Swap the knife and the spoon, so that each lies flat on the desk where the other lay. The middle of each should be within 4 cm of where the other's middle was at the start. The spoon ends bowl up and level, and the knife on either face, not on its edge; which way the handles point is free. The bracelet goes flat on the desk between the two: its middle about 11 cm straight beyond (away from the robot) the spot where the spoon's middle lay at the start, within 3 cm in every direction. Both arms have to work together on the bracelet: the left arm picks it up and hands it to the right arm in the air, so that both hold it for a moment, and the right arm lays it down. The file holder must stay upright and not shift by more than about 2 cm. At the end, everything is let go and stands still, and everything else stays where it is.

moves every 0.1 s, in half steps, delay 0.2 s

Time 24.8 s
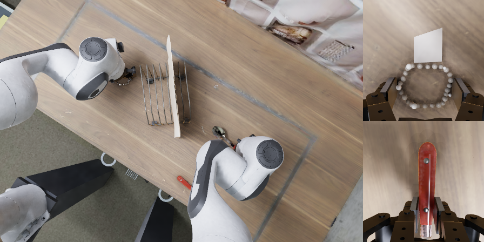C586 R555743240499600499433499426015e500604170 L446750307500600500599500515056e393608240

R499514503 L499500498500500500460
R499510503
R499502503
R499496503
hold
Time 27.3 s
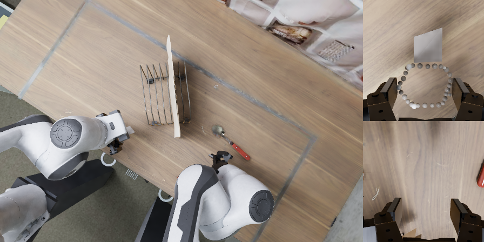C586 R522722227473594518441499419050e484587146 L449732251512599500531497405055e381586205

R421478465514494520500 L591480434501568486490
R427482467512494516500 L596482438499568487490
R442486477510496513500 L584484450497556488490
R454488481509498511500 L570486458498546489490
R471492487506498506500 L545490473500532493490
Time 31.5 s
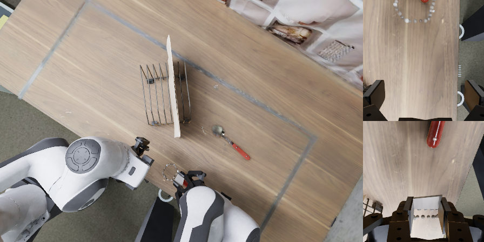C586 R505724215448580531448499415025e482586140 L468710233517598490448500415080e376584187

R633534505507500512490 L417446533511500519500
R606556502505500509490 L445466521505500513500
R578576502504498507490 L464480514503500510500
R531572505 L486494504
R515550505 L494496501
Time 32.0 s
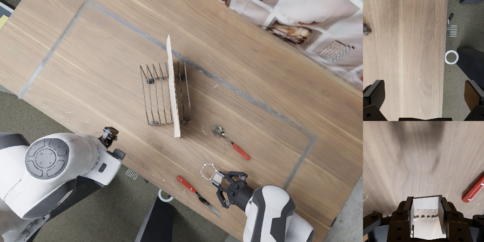C586 R536735215441572536447499415025e506597152 L448696241501600499448500415080e366585167

R505526501 L496498500
R504522500
R504516500
R505508501
R505502501
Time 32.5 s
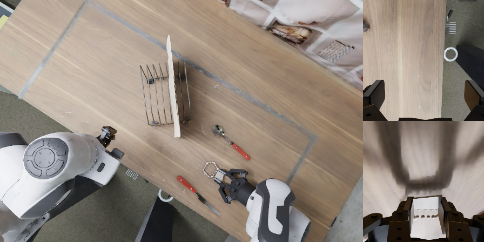C586 R538746215440572536448499415025e514605158 L447695241500600500447500415080e366586167

hold
hold
hold
hold
hold
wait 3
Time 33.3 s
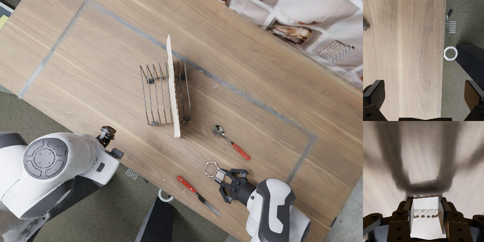C586 R539746216440572536448499415025e514606158 L446695241500600500448500415080e365586166

R500500500500500500530
R500500500500500500530
R500498500500500500529
R500498500500500500521
R507484496499500498512
R513470490
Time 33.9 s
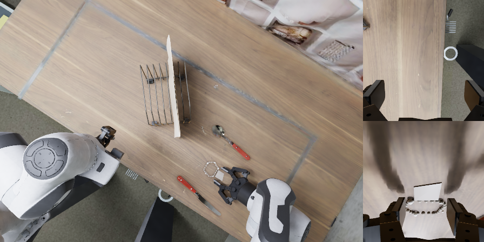C586 R539746216440572536448499415047e514605158 L446695241500600500448500415080e365586166

R523436479494500494500
R529416471491500489500
R532400467485500479500
R527402467481500472500
R520420472481500472500
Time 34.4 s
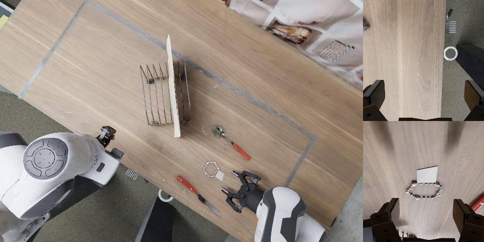C586 R546732212446577533447500415055e507598152 L446695241500600500448500415080e365586166

R513436476484500477500
R511464479489500486500
R506478487493502492500
R501494495
hold
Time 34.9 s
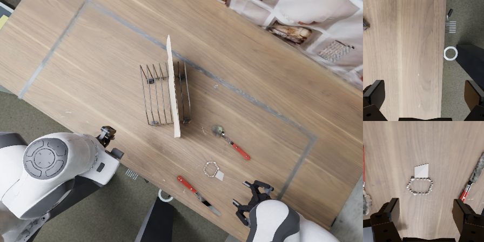C586 R551715206463590523447499415055e492588141 L446695241500600500448500415080e365586166

hold
hold
hold
hold
hold
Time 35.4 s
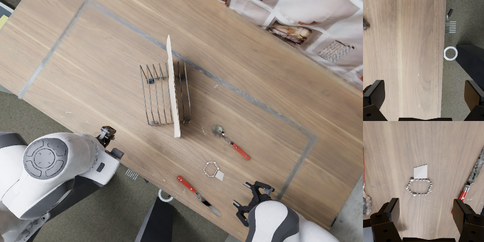C586 R551714206463590522447499415055e492588141 L446695241500600500448500415080e365586166

hold
hold
hold
hold
hold
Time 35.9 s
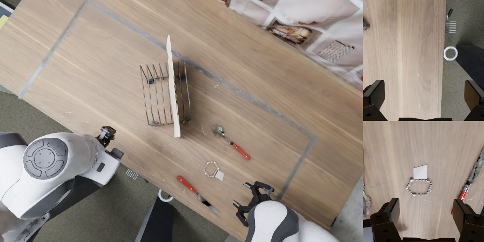C586 R551714205463590522447499415055e492588141 L446695241500600500448500415080e365586166

hold
hold
hold
hold
hold
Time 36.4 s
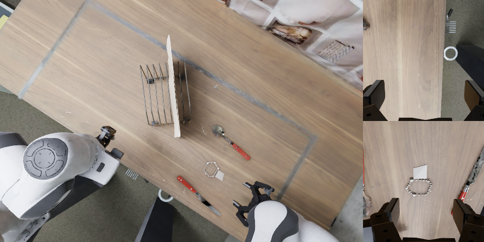C586 R551714205463590522447499415055e492588141 L446695241500600500448500415080e365586166

done
